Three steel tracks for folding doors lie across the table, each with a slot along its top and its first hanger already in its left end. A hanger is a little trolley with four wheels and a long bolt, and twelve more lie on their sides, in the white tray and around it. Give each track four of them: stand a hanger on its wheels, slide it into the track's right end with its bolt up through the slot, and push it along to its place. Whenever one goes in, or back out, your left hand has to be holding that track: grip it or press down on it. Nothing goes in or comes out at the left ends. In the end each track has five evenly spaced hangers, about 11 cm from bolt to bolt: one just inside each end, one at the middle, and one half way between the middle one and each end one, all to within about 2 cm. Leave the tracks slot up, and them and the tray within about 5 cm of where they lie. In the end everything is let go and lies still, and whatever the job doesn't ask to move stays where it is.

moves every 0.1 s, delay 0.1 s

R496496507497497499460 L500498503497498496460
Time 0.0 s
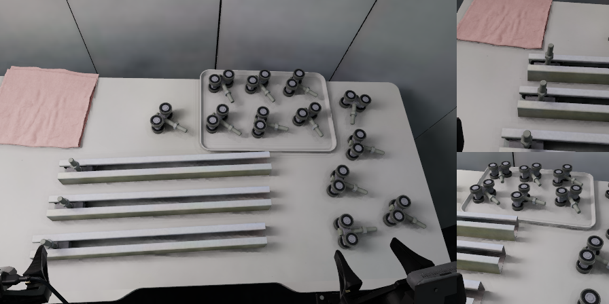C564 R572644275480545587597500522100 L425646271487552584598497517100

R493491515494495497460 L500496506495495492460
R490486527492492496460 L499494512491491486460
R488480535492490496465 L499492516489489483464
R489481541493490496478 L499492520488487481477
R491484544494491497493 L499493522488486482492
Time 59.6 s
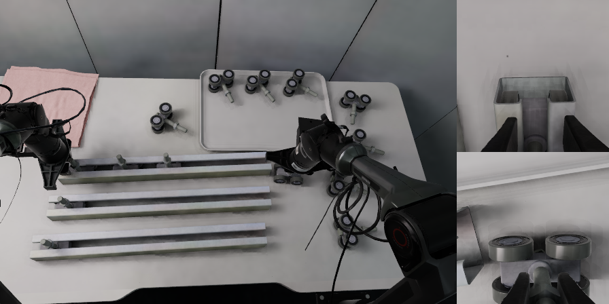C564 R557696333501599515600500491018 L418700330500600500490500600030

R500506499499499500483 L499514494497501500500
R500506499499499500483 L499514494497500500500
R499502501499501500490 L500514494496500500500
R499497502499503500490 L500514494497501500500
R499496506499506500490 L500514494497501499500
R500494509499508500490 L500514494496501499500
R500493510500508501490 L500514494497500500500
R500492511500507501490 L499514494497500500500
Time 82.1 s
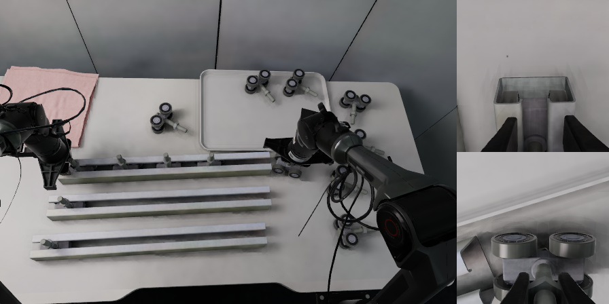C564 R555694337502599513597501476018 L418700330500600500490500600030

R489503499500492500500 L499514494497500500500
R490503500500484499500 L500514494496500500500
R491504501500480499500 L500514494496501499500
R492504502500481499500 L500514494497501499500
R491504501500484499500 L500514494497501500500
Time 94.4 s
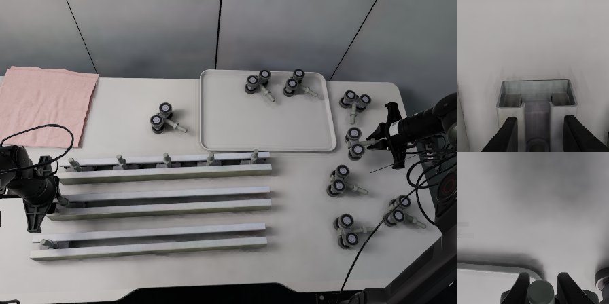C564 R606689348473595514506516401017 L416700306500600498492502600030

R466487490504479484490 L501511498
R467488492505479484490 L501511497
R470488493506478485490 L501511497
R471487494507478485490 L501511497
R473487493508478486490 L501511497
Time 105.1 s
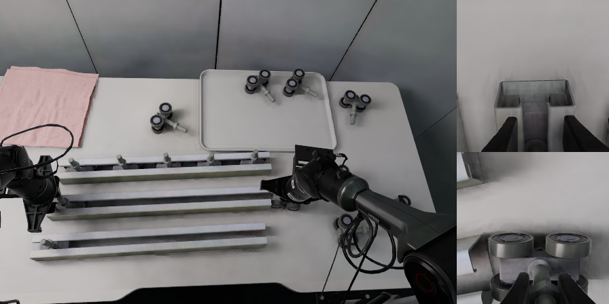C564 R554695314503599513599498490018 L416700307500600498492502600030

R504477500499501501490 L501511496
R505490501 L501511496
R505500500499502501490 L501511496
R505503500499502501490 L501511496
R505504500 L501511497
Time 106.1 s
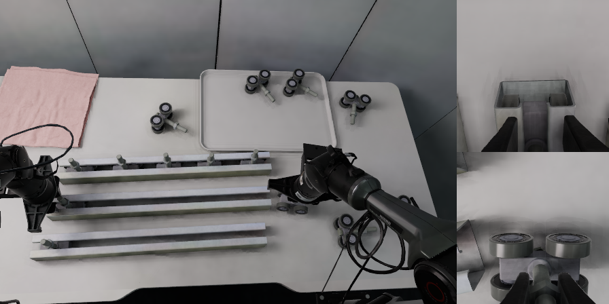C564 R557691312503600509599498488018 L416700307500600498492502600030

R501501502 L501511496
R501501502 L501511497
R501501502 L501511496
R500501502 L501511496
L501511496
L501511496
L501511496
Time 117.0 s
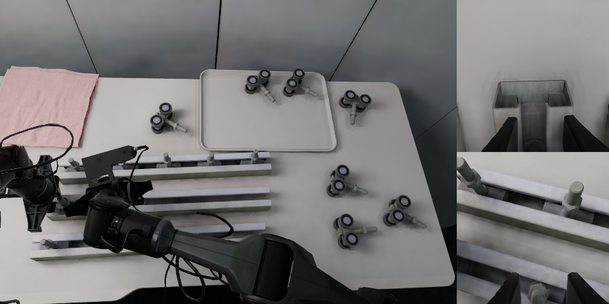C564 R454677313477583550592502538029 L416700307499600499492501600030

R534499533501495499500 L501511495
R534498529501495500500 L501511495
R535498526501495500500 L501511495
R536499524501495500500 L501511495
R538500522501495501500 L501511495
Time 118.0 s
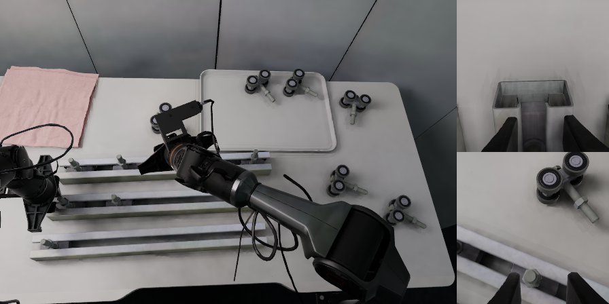C564 R485672334470580552588501548029 L416700307499600499492501600030

R542508513499496499500 L501511495
R540511516497495498500 L501511495
R539513518495494498500 L501511495
R539514519494494498500 L501511495
R538512520495494500500 L501511495
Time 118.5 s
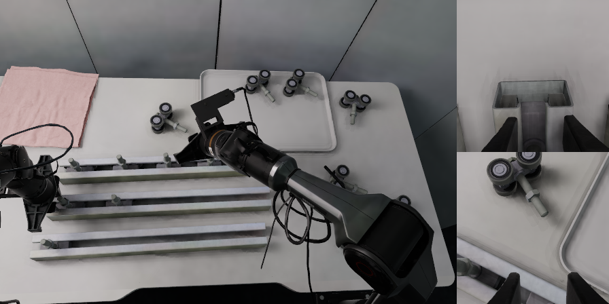C564 R501675342469583546584502553029 L416700307499600499492501600030

R538511520496493501500 L501511495
R537508521498493502500 L501511495
R537505522500494503500 L501511495
R537502522502495504500 L501511495
R537501522504496504500 L501511495
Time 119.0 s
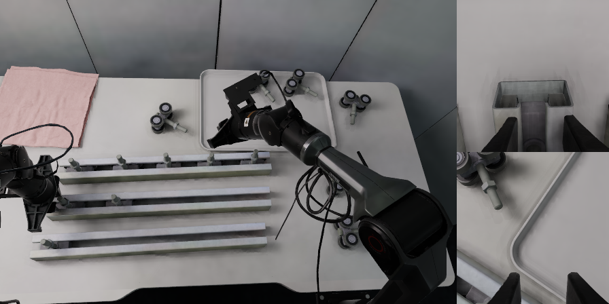C564 R516676352463583541579506561029 L416700307499600499492501600030

R537499523506497504500 L501511495
R538497523507497504500 L501511495
R538496523508498504500 L501511495
R539495523508499503500 L501511495
R537499525507500503500 L501511495
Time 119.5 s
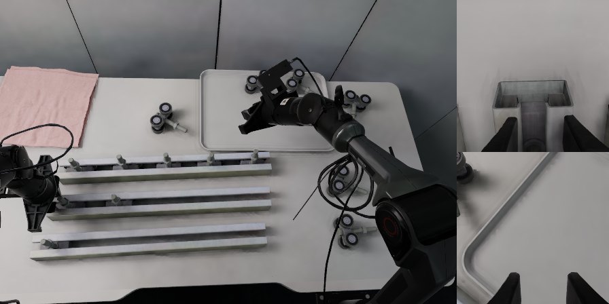C564 R530673362455576546576505565029 L416700307499600499492501600030

R535502527505500502500 L501511495
R533507530502499502500 L501511495
R531512530499498502500 L501511495
R531516529498497502500 L501511495
R531517527498496502500 L501511495
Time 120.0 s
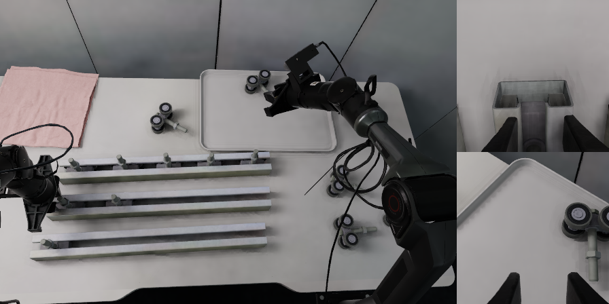C564 R543673376453572550574503567029 L416700307499600499492501600030

R533517524498496502500 L501511495
R534516523499496502500 L501511495
R535516521499496503500 L501511495
R536516519500496503500 L501511495
R537517516500496503500 L501511495
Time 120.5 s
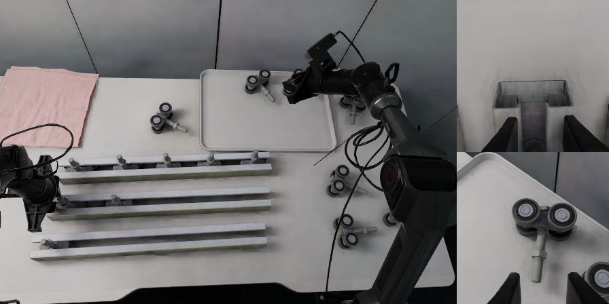C564 R557678388449571548571503571029 L416700307499600499492501600030

R537517514501496503500 L501511495
R525513508500497503500 L501511495
R522512505500498503500 L501511495
R520510504501498503500 L501511495
R520510504501497503500 L501511495
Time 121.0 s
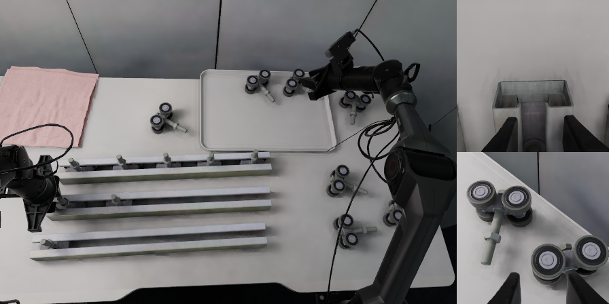C564 R568681393446569548568502573029 L416700307499600499492501600030

R518510503500498503500 L501511495
R515510501500498503500 L501511495
R512509500500499503500 L501511495
R510508500500499503500 L501511495
R509508500 L501511495
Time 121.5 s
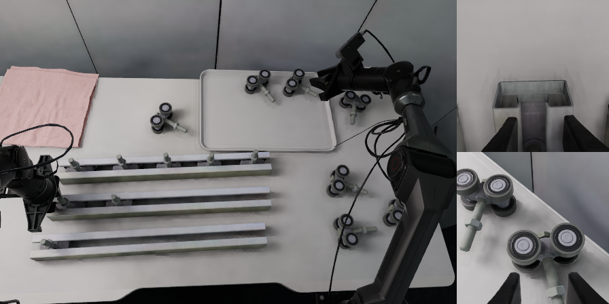C564 R575683395444568547566502575029 L416700307499600499492501600030

R509507500500499503500 L501511495
R509507499 L501511495
R509507499 L501511495
R506506499 L501511495
R503506499 L501511495
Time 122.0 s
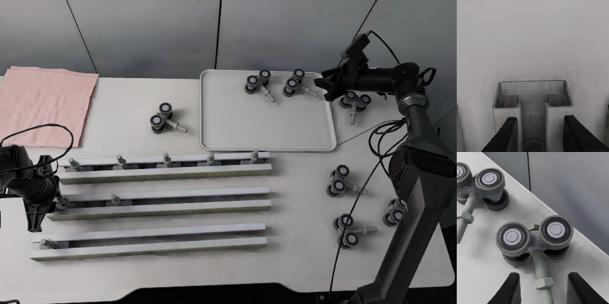C564 R578684395443567548566502575029 L416700307499600499492501600030

R501506498 L501511495
R501505498 L501511495
R501505498 L501511495
R501505498 L501511495
R501505498 L501511495
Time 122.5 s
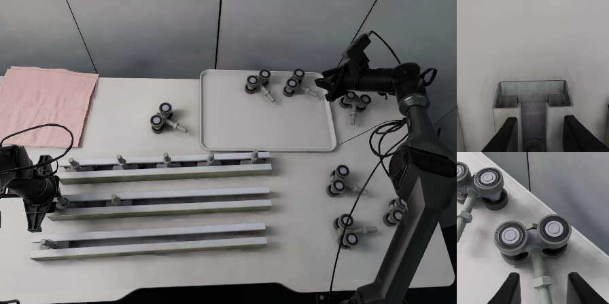C564 R578684395443567547565502576029 L416700307499600499492501600030

R500504498 L501511495
R500503498 L501511495
R499503499 L501511495
R500502499 L501511495
L501511495
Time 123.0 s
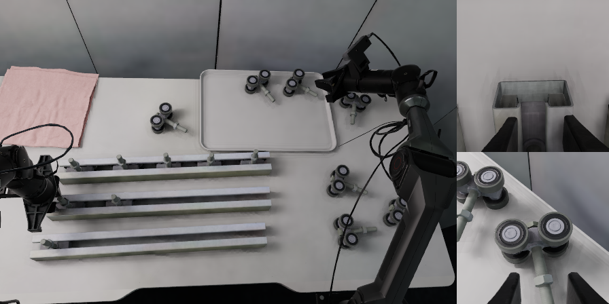C564 R578685395442566547566504575029 L416700307499600499492501600030

L501511495
L501511495
L501511495
R497508503501499500500 L501511495
R495517506 L501511495
R492528510501498499500 L501511495
R489534514 L501511495
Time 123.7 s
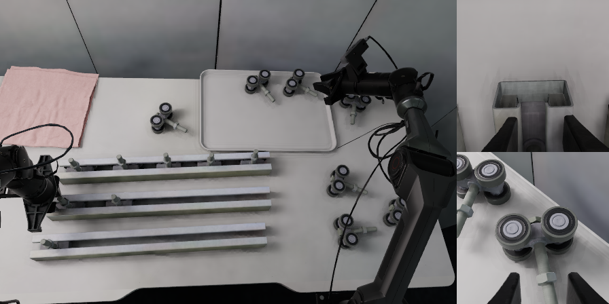C564 R578691395441566545564505576029 L416700307499600499492501600030

R488534515 L501511495
R486532515 L501511495
R488524513 L501511495
R491516511503500498500 L501511495
R494506509503500498470 L501511495
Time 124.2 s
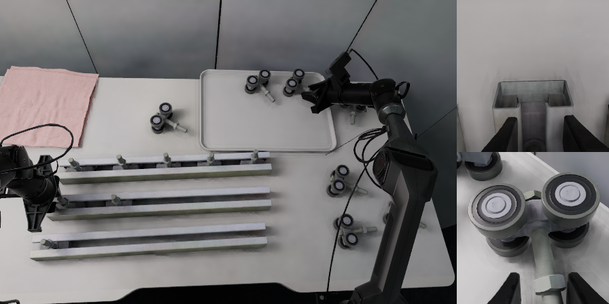C564 R573706398440567544563506577029 L416700307499600499492501600030

R497499508503500499470 L501511495
R497496506502500499483 L501511495
R497496505502501499482 L501511495
R497496505502501499482 L501511495
R497488504 L501511495
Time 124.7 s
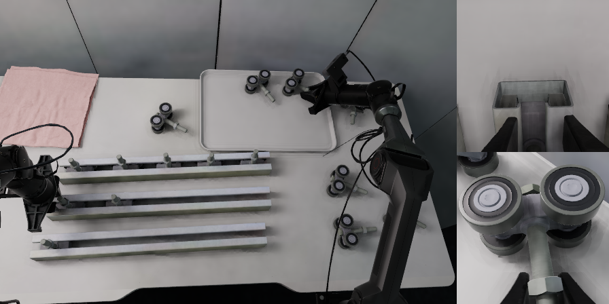C564 R573706399441567545564505577018 L416700307499600499492501600030

R498480504 L501511495
R495474496497504497490 L501511495
R493469489493507496490 L501511495
R490468478490512494490 L501511495
R488468471490514492490 L501511495
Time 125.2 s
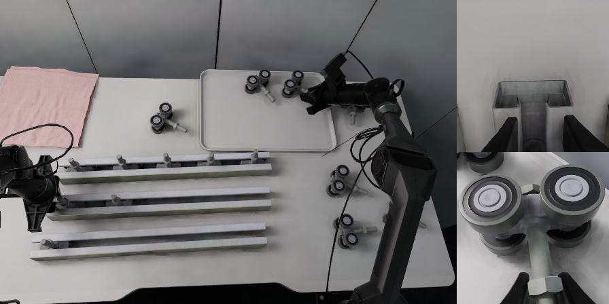C564 R572704393447574540568509573018 L416700307499600499492501600030

R489470468492515491490 L501511495
R492472467495514491490 L501511495
R496474467497513492490 L501511495
R498475467499512492490 L501511495
R498475467500512493490 L501511495
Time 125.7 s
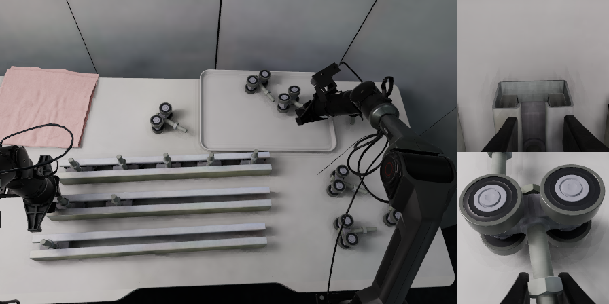C564 R567699375464586535580509560018 L416700307499600499492501600030

R497476467500511493490 L501511495
R494479468498511495490 L501511495
R489482469496510497490 L501511495
R488485468494511497490 L501511495
R488486468493511497490 L501511495
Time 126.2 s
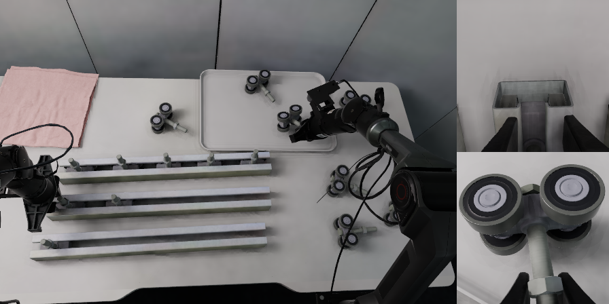C564 R564696358475592530587508548018 L416700307499600499492501600029

R490487466492512496490 L501511495
R493487464492513496490 L501511495
R497488463492515494490 L501511495
R500488462493515492490 L501511495
R501488462494516492490 L501511495
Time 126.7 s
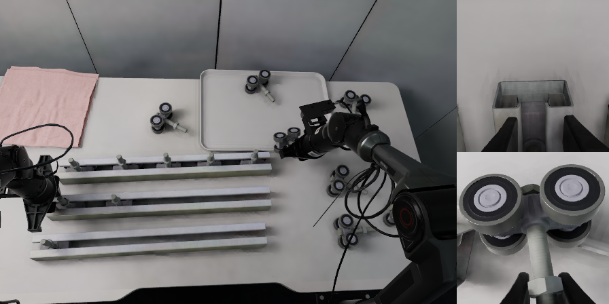C564 R561695340487598517595507530018 L416700307499600499492501600029

R500489462495516493490 L501511495
R496491463493515496490 L501511495
R493493463492514499490 L501511495
R492494462491513500490 L501511495
R491494461491513500490 L501511495
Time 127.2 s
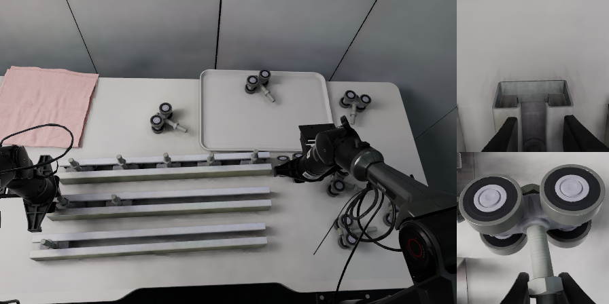C564 R559694322497600504599503511018 L416700307499600499492501600029

R491494460491514500490 L501511495
R492494460490514500490 L501511495
R494496461490514499490 L501511495
R495497462491513498490 L501511495
R497503473494509498490 L501511495
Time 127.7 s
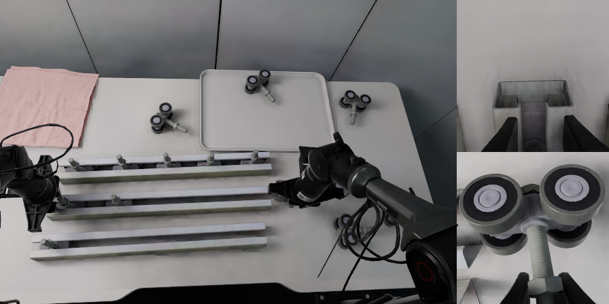C564 R556693305498599490600501493018 L416700307499600499492501600029

R499508483497506499490 L501511495
R500508494499503499490 L501511495
R500506499 L501511495
R500500506504501500522 L501511495
R501497510507501499522 L501511495
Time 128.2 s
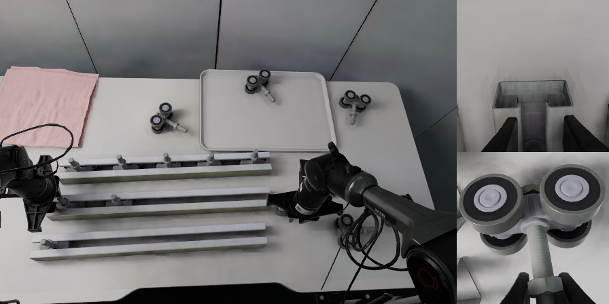C564 R556695300499599486599499488023 L416700307499600499492501600029

R502494516511501498517 L501511495
R505492518513501497500 L501511495
R506492517513500497500 L501511495
R506495513510500497500 L501511495
R505496510508500497500 L501511495
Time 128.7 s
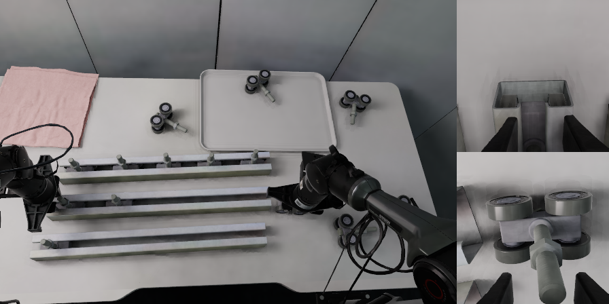C564 R556693307500600501599500487039 L416700307499600499492501600029

R505497509507500498500 L501511495
R504497509508500498500 L501511495
R504498509508500498500 L501511495
R504498509508500498500 L501511495
R504498508507500498500 L501511495
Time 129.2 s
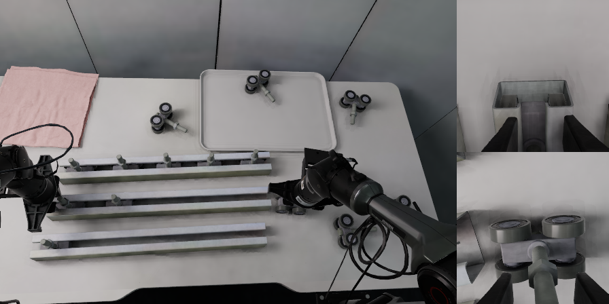C564 R557692311501599510599500487039 L416700307499600499492501600029

R503498505504500498500 L501511495
R503499503 L501511495
R502499501 L501511495
R502499501 L501511495
R502499501 L501511495
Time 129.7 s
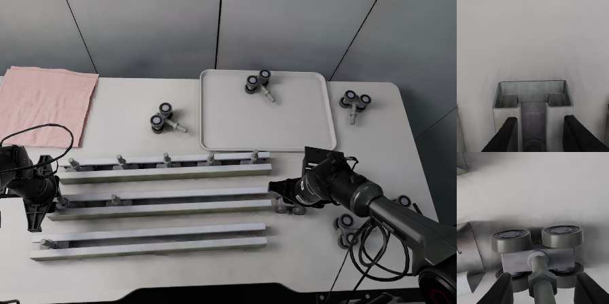C564 R557692312502599513599500486039 L416700307499600499492501600029

R502499501 L501511495
R502499501 L501511495
L501511495
L501511495
L501511495
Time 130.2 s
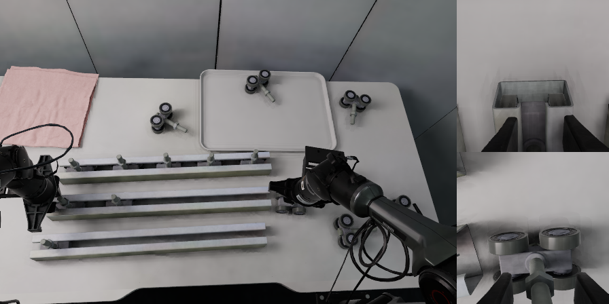C564 R558692312503599514599499487039 L416700307499600499492501600029

L501511495
L501511495
R499507499500497500490 L501511495
R497513499500495500490 L501511495
R497517500500494500495 L501511495
R497519500500493500500 L501511495
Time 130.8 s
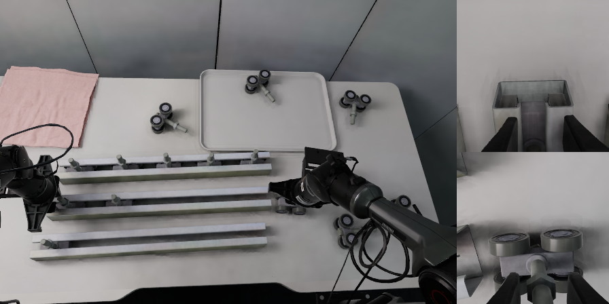C564 R557694312502599515599500489030 L416700307499600499492501600029

R498515499499494500500 L501511495
R499510499499496500470 L501511495
R500506499499498499470 L501511495
R500505499499499500483 L501511495
R500505499499499500483 L501511495
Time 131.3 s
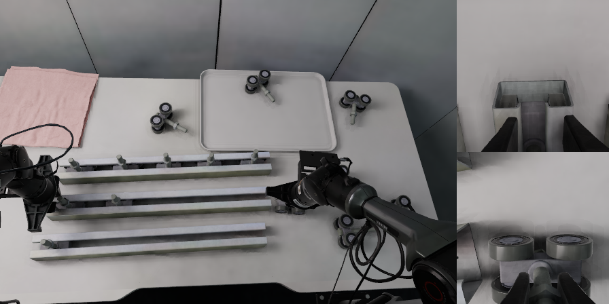C564 R556696312501599515600500494018 L416700307499600499492501600029

R500505499499499500483 L501511495
R500500500499502500490 L501511495
R499496500499504500490 L501511495
R498494502499510500490 L501511495
R497491504499516501490 L501511495
R498491505500514501490 L501511495
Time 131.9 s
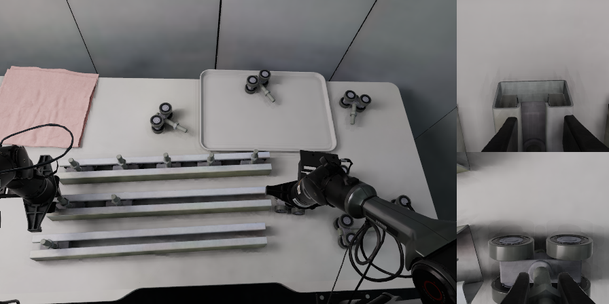C564 R556696312502599514599500486018 L416700307499600499492501600029

R498491506501510501490 L501511495
R498493506501505500490 L501511495
R497493506 L501511495
R498493506 L501511495
R498493506 L501511495
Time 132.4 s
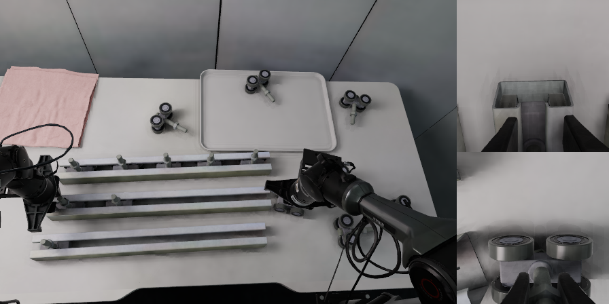C564 R556695312503599513598500478018 L416700307499600499492501600029

R499495504 L501511495
R499496503 L501511495
R499497501 L501511495
R499498501 L501511495
L501511495
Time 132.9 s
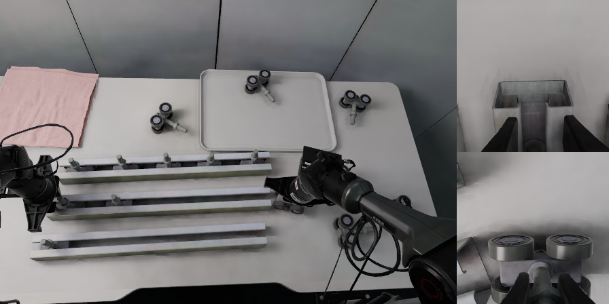C564 R556694313503599513597500477018 L416700307499600499492501600029

L501511495
L501511495
R498501500501501500508 L501511495
R496502500502503500500 L501511495
R494503500502503500500 L501511495
R493504499501503500500 L501511495
R492504499 L501511495
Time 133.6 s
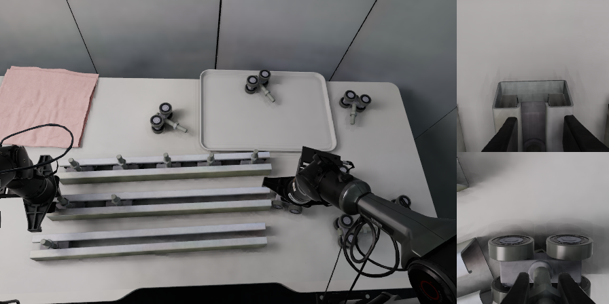C564 R554694313504599515597500474018 L416700307499600499492501600029

R492504499 L501511495
R493504500500492499500 L501511495
R493503501500483499500 L501511495
R494503502500480499500 L501511495
R494503502500480499500 L501511495
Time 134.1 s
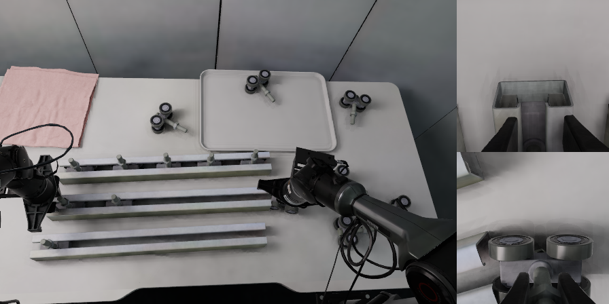C564 R552694313503599517599499486018 L416700307499600499492501600029

R493503501499484499500 L501511495
R491504500499488500500 L501511495
R492504500499491500500 L501511495
R491504500499493500500 L501511495
R489504501499494500500 L501511495
